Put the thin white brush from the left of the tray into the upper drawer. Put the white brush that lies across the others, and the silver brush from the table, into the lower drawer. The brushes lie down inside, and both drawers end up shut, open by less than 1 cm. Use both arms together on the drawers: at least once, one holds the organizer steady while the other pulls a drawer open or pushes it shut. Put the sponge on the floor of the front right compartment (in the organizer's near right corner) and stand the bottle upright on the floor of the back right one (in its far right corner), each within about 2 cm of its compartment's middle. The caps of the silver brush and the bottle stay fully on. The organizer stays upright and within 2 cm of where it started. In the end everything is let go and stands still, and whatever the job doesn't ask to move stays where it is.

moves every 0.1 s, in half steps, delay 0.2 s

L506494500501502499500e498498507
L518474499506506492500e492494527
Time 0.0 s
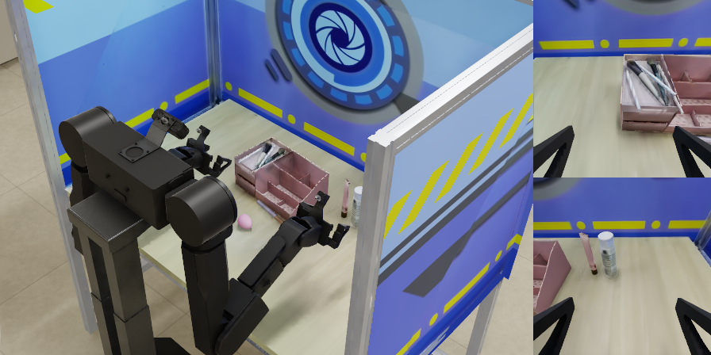C539 R548837614563535569573502432099e477850521 L465841692565537567572501430097e376850615

L538448497508512482500e489488555
L555426492513520479500e481478587
L560416485515524475500e476468608
L560418473513526473500e471454621
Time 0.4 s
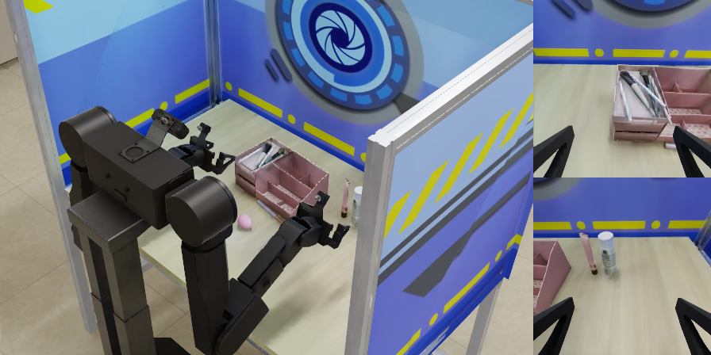C539 R548837614563535569573502432099e477850521 L469836691570530565569495427097e374848621

L550428466512526478500e468440629
L541446464506526483500e468426632
L521472469503522492500e464412628
L498498480499516501500e463398621
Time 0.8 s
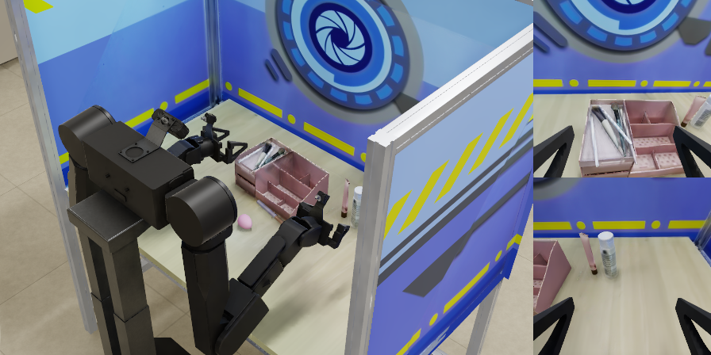C539 R548837614563535569573502432099e477850521 L481821688584511553554485417097e368837646

L475524494497508511500e459390608
L450540511498498518500e459384594
L429554524498492524500e461384578
L410558533499488528500e459388561
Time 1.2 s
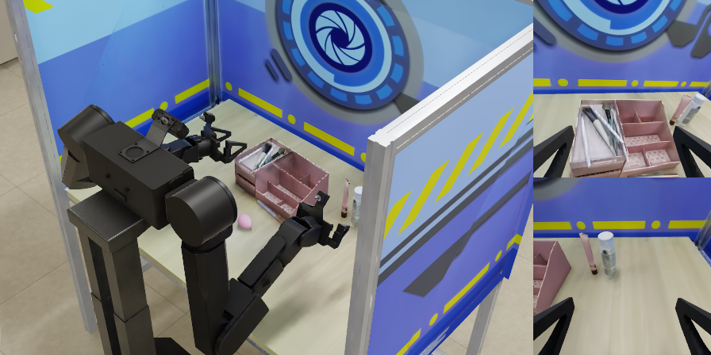C539 R548837614563535569573502432099e477850521 L478824688585514550552483416097e362820665

L396554541501482530500e461396546
L393544541502480528500e467408532
L403532531502484526500e471424522
L423520523504488518500e477442514
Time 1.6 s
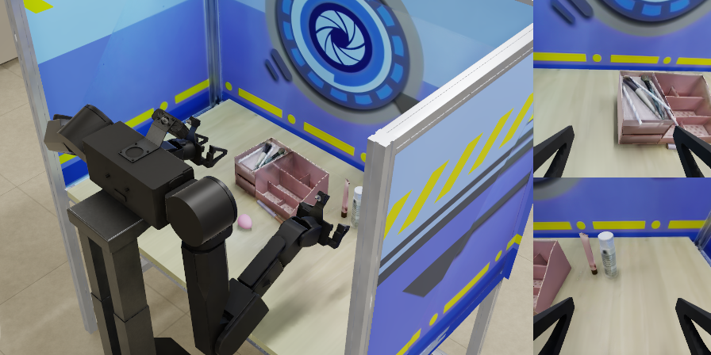C539 R548837614563535569573502432099e477850521 L460837697574530561565492425097e355800677

L452508510503494511500e484464507
L482502498e491484503
L496496493
L499494493
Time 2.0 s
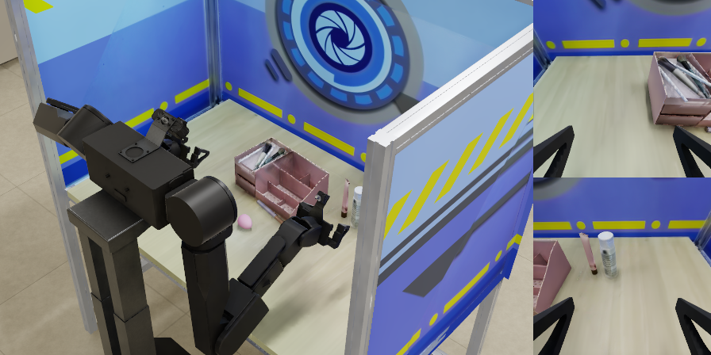C539 R548837614563535569573502432099e477850521 L447841703564536568572501431097e351791679

L499494493
L499494493
L499494493
L499496496
hold
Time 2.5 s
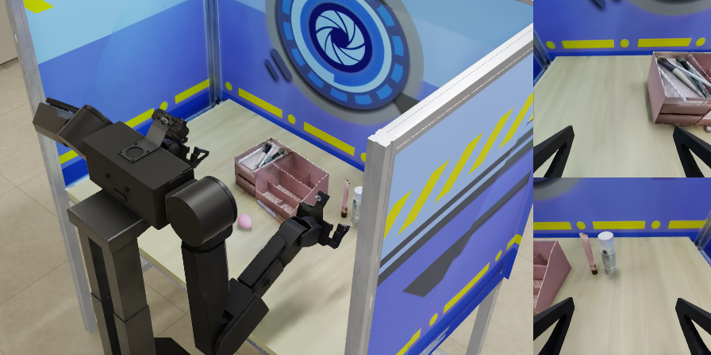C539 R548837614563535569573502432099e477850521 L447841702565536567572501431097e351790679

hold
R497498506e503500503
R491490520506496503500e508500509
R479480545513492505500e519500518
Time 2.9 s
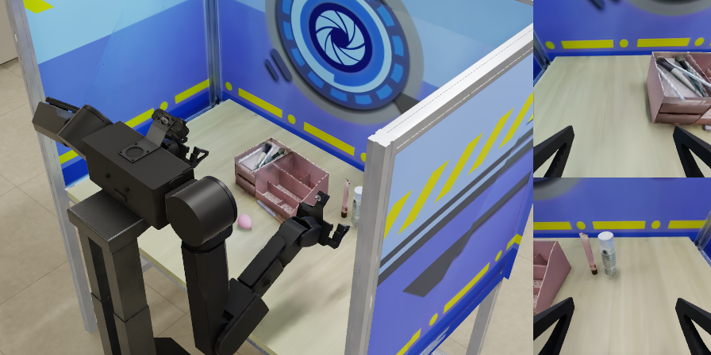C539 R548837614563535569573502432099e477850521 L447840702565536567572501430097e351790679

R467464570517486506500e532500531
R452454592521480508500e544498541
R444450600524480511500e551494548
R429452608522476512500e557492554
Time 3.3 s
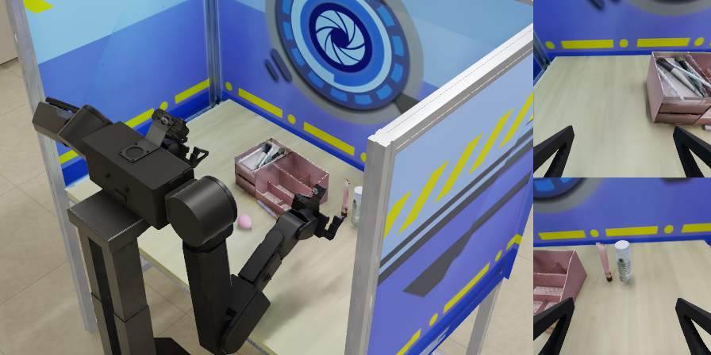C539 R542831625557530577577513438099e482850526 L447840702565536567572501430097e351790679

R415454611518472513500e563486558
R404458611514468515500e569480564
R390464607509466516500e572474567
R381474599504466516500e573468571
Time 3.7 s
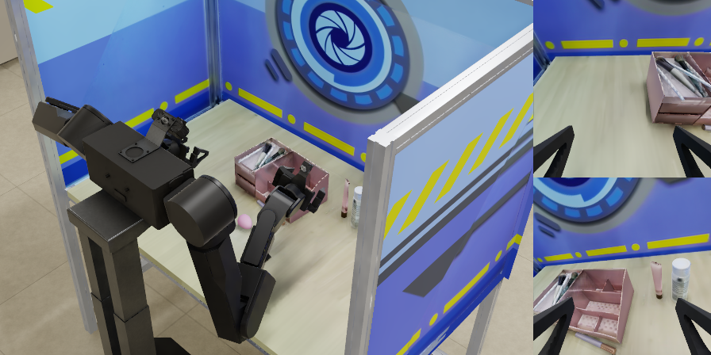C539 R525821646539522590584532456099e492848537 L447840702565536567572501430097e351790679

R370488587498464516500e572462573
R369506571490466512500e570456571
R373524555483468508500e567450571
R377544539476468504500e563444570
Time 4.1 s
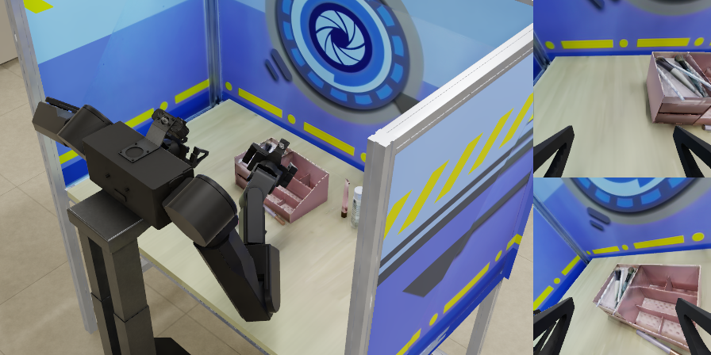C539 R503817662517524596586544474099e504842550 L447840702565536567572501430097e351790679

R392562520470472498500e560440567
R412578503466478493500e555436564
R432592487461482488500e551434559
R455600473459486483500e545434556
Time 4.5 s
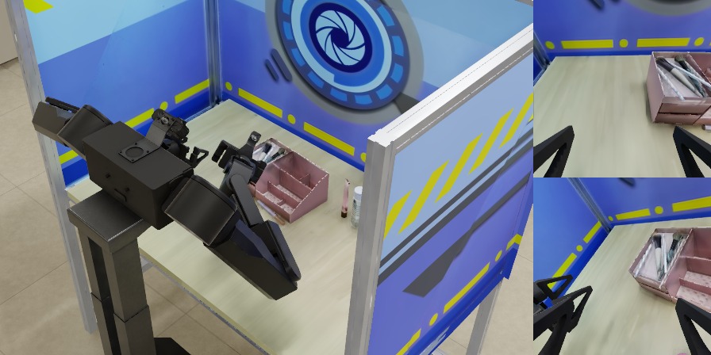C539 R476827668494543590588545484099e516830566 L447840702565536567572501430097e351790679

R480602461458490479500e540434551
R507600452460496475500e536436543
R525594448463500472500e531440539
R540584446465500472500e526444533
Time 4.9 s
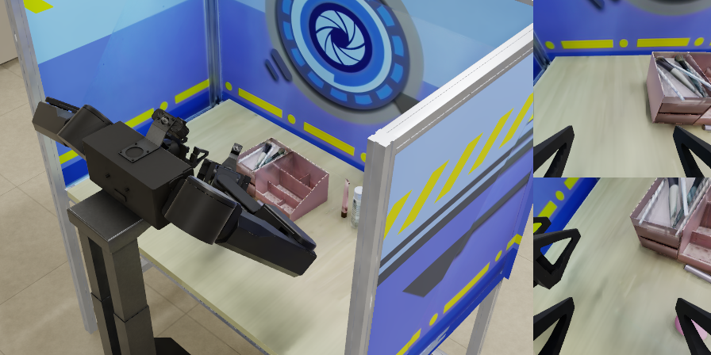C539 R469844662493564576592533481099e523819575 L447840702565536567572501430097e351790679

R548572449470502474500e522450526
R556558455475504474500e519456520
R552546462479504478500e514464517
R546532470485504481500e511474512
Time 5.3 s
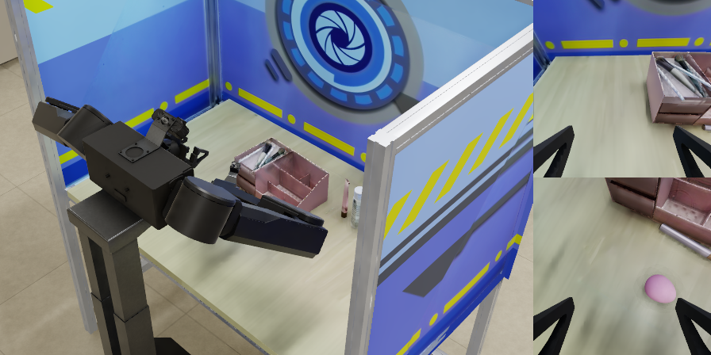C539 R475860651506581558596510475099e527809582 L447840702565536567572501430097e351790679

R537520481490504487500e508482506
R523512492494502494500e506492500
R517508498
R518504499
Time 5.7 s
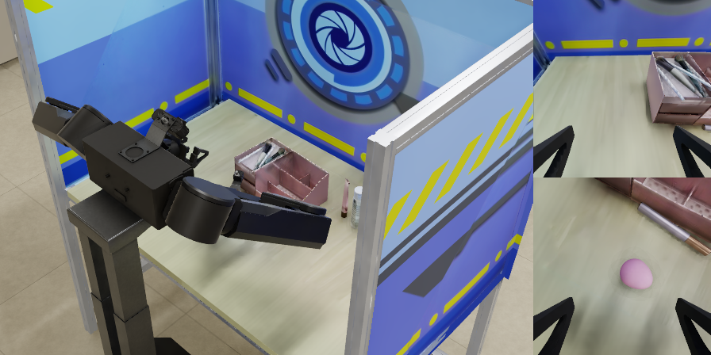C539 R479864647513584552596502474099e528805584 L447840702565536567572501430097e351790679

R516504499
R516504499
R516502499
R513502499
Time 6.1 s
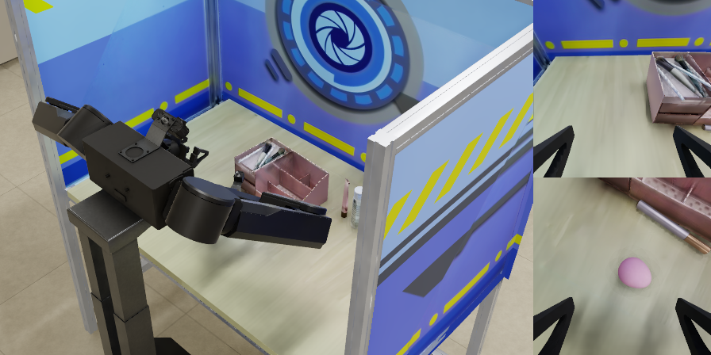C539 R479864647513585552596501473099e528805584 L447840702565536567572501430097e351790679

R507500502
hold
hold
hold
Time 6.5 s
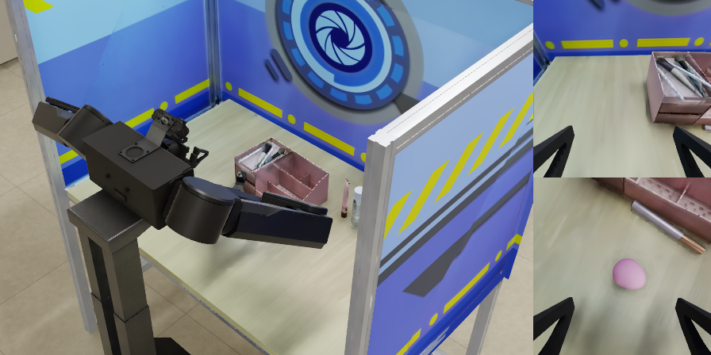C539 R481864647514585551596500472099e529805584 L447840702565536567572501430097e351790679

R504516507500500500465
R509532519501500499465
R518548525500504500479
R514558523
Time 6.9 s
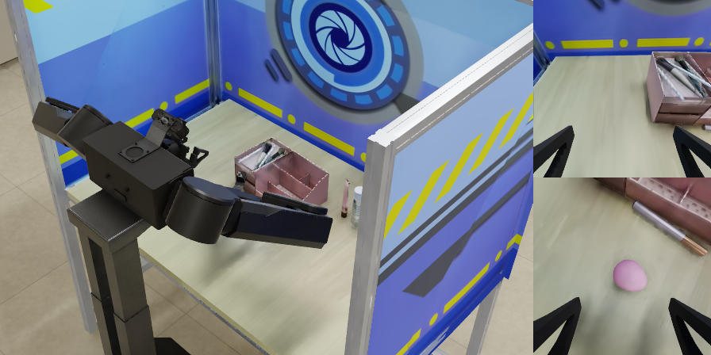C539 R482866648514584552596500473076e529805584 L447840702565536567572501430097e351790679

R508548520
R507534519
R497524520
R487520518
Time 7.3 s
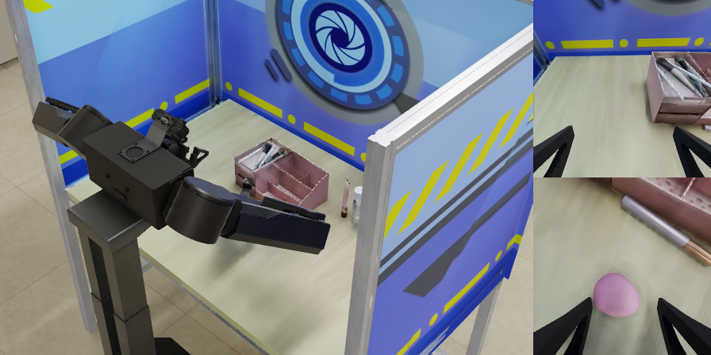C539 R487876652517585551596498472063e527808583 L447840702565536567572501430097e351790679

R483514511
R481506507
R482500504501498504471
R479500504501498504471
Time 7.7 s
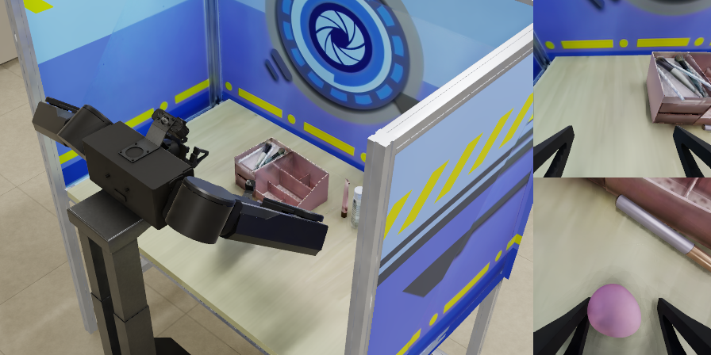C539 R488878654517584551596498471063e526809583 L447840702565536567572501430097e351790679

R480500502501500504483
R483500502
R487500501
hold
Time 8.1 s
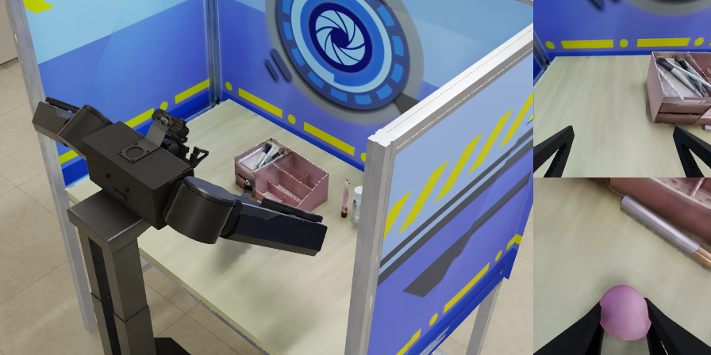C539 R486878654516584551596499472035e526810583 L447840702565536567572501430097e351790679

R497498500500500500489
R497498500500500500489
R497500500500498500490
R497500500500498500490
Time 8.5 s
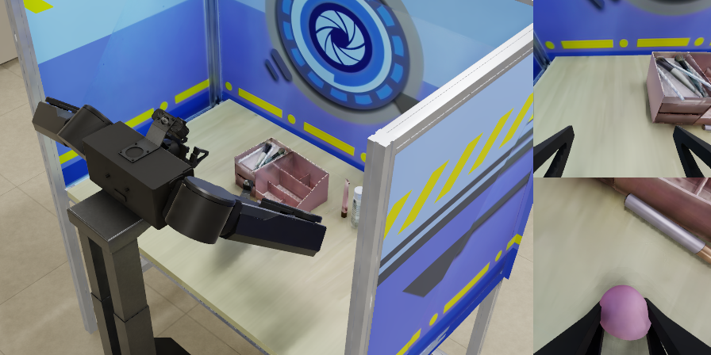C539 R486878654515584551596500472035e526810583 L447840702565536567572501430097e351790679

R500500500500500500490
R499476499
R499454499
R494426503
R501410507
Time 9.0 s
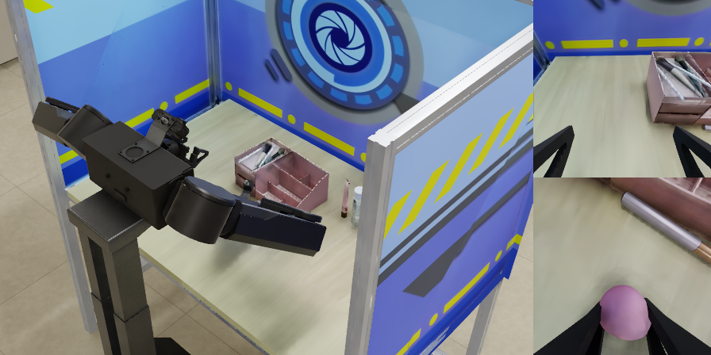C539 R485876653516585550596499471035e526808584 L447840702565536567572501430097e351790679

R511420509503502500490
R519432512501508501490
R540450519501516501490
R553460527501520501490
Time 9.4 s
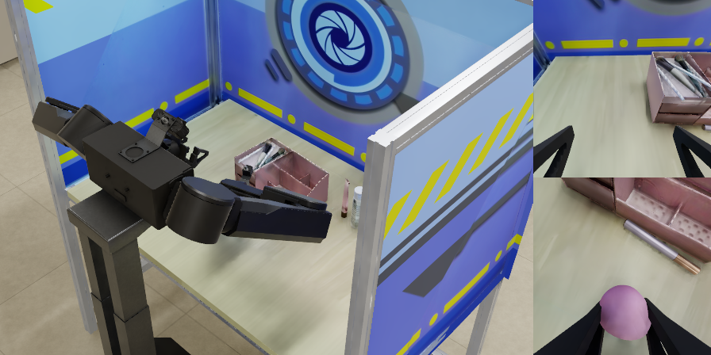C539 R487863654517586549595500468035e529801586 L447840702565536567572501430097e351790679

R570474530500526500490
R585484535499530499490
R580488532497526497490
R578488533497528497490
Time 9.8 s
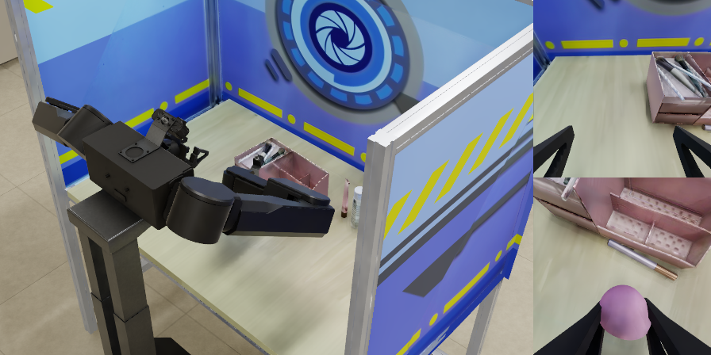C539 R494858658520586547590502457035e530798587 L447840702565536567572501430097e351790679

R577486535497530500490
R568486534500526500490
R567486530499524499490
R563490526497524500490
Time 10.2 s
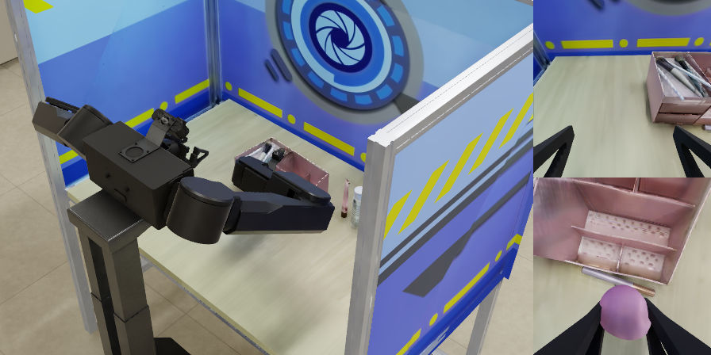C539 R508856664528587540580501440035e530796588 L447840702565536567572501430097e351790679

R545488521500516497490
R536496515500512497490
R532506514499510499490
R528516512500510500490
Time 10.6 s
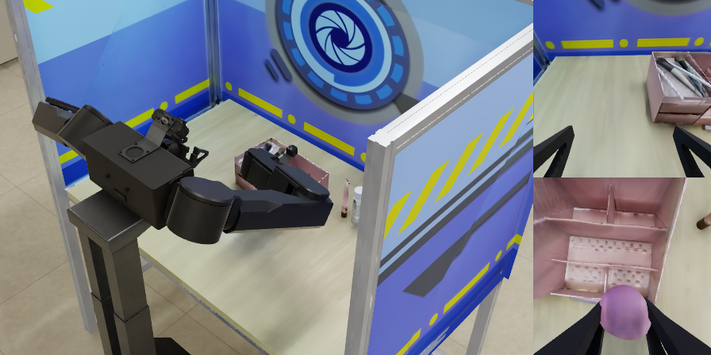C539 R515856667532588536574500433035e530795590 L447840702565536567572501430097e351790679

R521522505500506500490
R513526499
R509522497
R508516500
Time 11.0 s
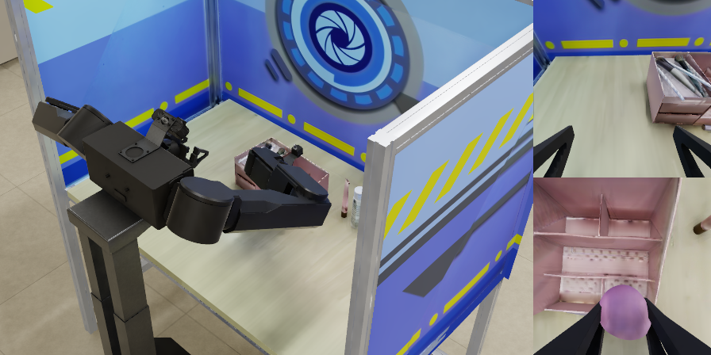C539 R518858669533588535572501430035e529796591 L447840702565536567572501430097e351790679

R506512503
R506516500
R507518499
R507518499
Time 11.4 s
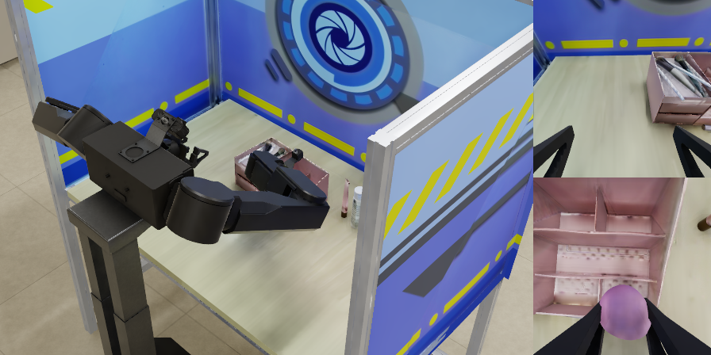C539 R518861669533588534571501430035e528798590 L447840702565536567572501430097e351790679

R508510500
R506506500
R507500502
R507500502
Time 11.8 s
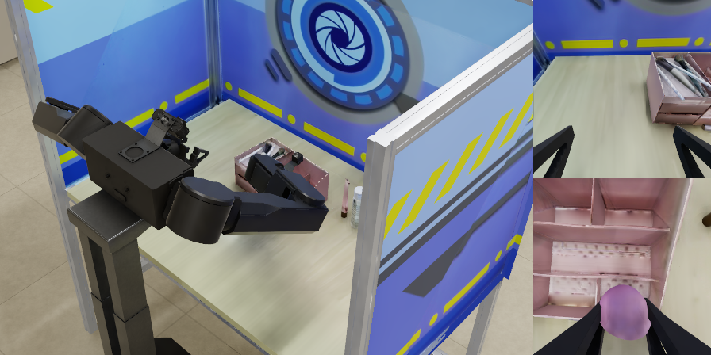C539 R518864669533588534571501430035e527799590 L447840702565536567572501430097e351790679

R507500502
R507500502
R504500502
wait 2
R499518501497502503490
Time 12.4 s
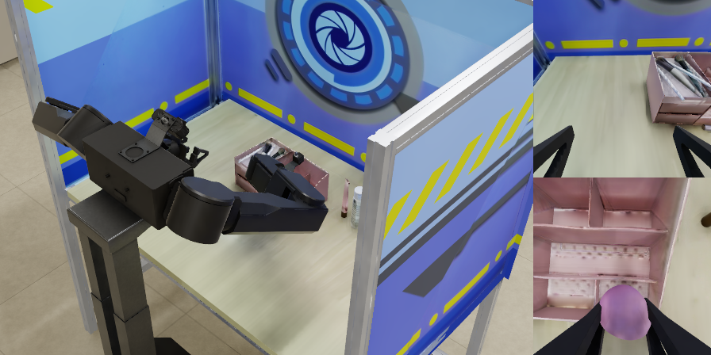C539 R519864669533588534571500429035e527800590 L447840702565536567572501430097e351790679

R494534503493502507490
R493546498490502507490
R499544496491502505490
R502542493493502504490
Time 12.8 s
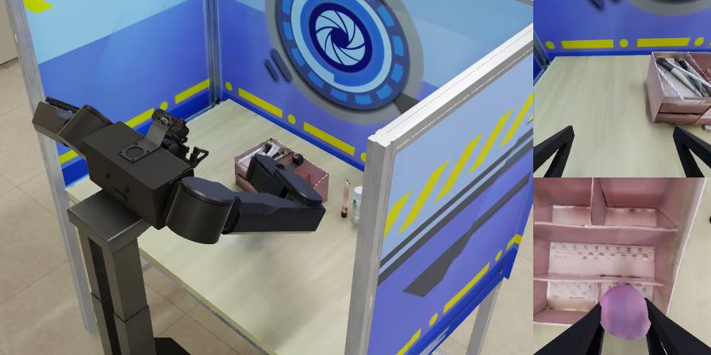C539 R518868670531590532571500430035e525801591 L447840702565536567572501430097e351790679

R503540492493502504490
R502526493496502504490
R503512494
R500502497499502501519
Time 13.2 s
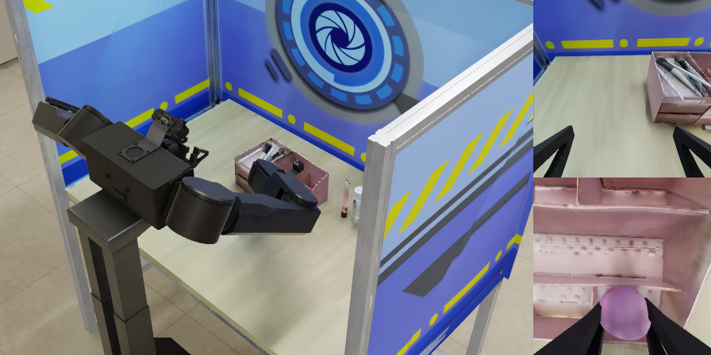C539 R518874670529591529571500429035e523803592 L447840702565536567572501430097e351790679

R500502497499502501519
R499502499499500501514
hold
hold
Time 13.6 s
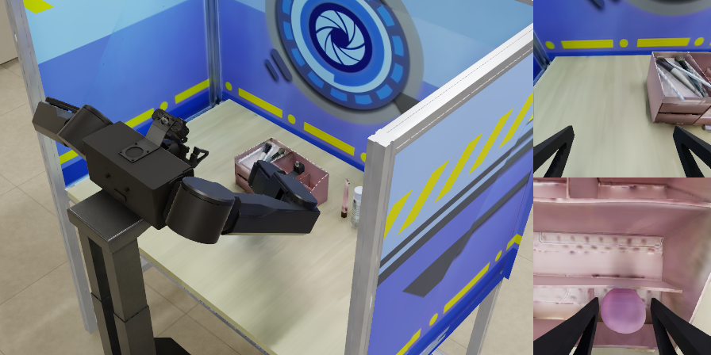C539 R518875670529591528570500429051e523803592 L447840702565536567572501430097e351790679

hold
hold
R496476496
R492454491
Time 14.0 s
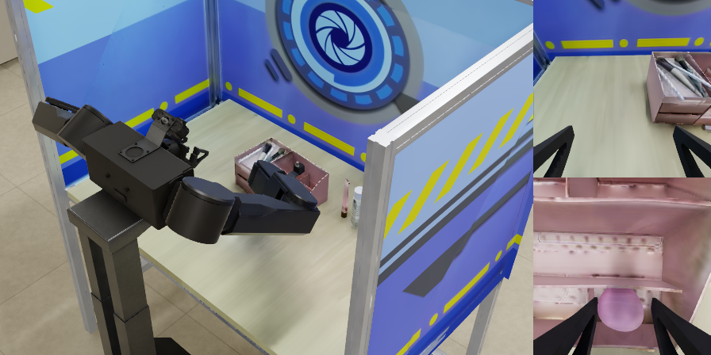C539 R518875669529592528570500429051e523803592 L447840702565536567572501430097e351790679

R483428494506494500500
R486416491506490497500
R493436481507480496489
R491454479510470493489
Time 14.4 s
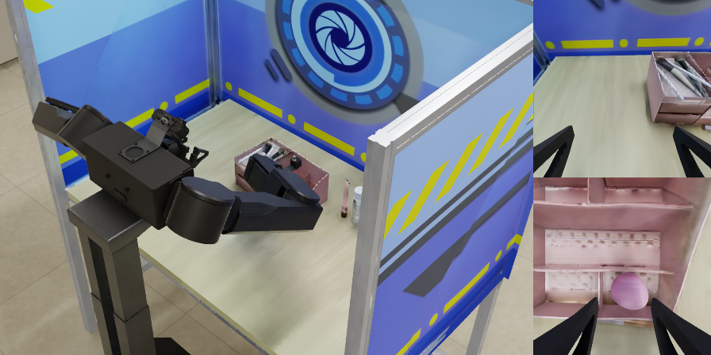C539 R515865668528592528570500429051e526799591 L447840702565536567572501430097e351790679

R491474473512466492494
R491480473513462490500
R495478474514460489500
R496480473514460489500
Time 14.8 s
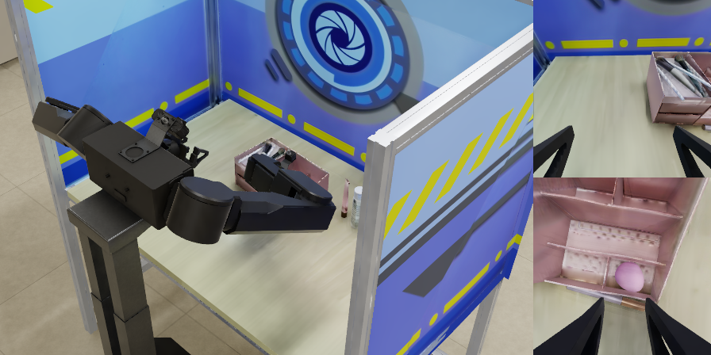C539 R512859665524589540584502445040e533795585 L447840702565536567572501430097e351790679

R499484473513462488500
R496488473512464489500
R498490474510462488485
R502492476512462486485
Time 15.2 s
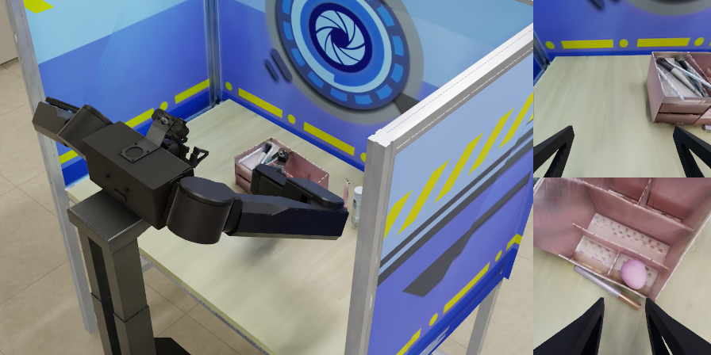C539 R510857661516583553595501470040e539793578 L447840702565536567572501430097e351790679

R505498476510464485491
R505504476509466483500
R502506479506464483500
R503506480506464483500
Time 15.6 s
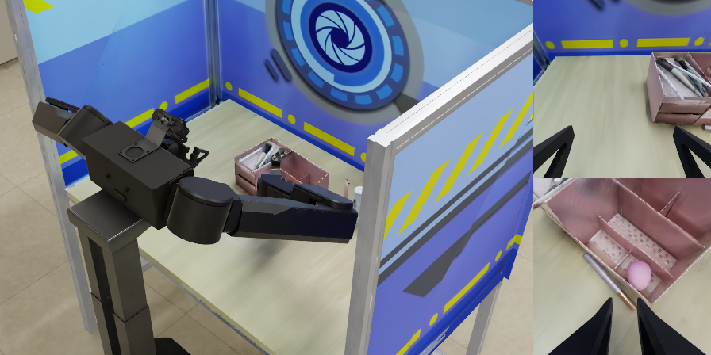C539 R509857659509577563600493495024e544789573 L447840702565536567572501430097e351790679

R510504482509466483500
R513508479509468483500
R516512476508468482500
R519512479506468480500
